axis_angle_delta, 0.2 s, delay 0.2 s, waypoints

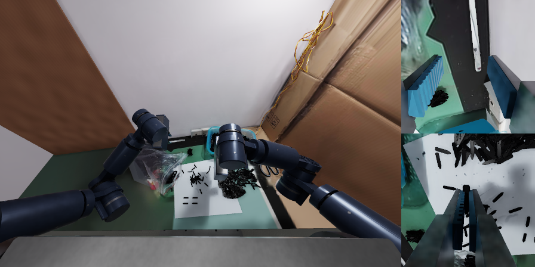R 412 -74 118, 9 3 -100, -99 7 -9, 4. L 588 183 107, 37 -8 -93, 93 0 37, 39. Base. Head 0 51. Camera 154 1 703, 62 0 -78, 0 -100 0

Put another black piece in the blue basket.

right position: 5.8 -2.4 3.8; rotation: 0.29 -0.80 -0.53 3.8; gripper: 0.0
left position: 0.0 0.0 0.0; rotation: -0.22 -0.24 0.95 0.2; gripper: 4.0
base: -0.1 -0.1 0.0
head: 0.0 -0.3
